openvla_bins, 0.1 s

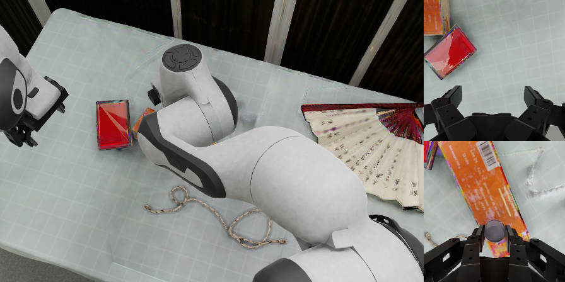R -58 -5 1014, -2 43 90, 81 -52 26, 28. L -356 -33 903, 1 41 91, -51 78 -35, 85. Camera 1028, 0 -41 -91

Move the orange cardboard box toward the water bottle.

128 129 131 129 127 128 0 129 128 127 128 128 128 255
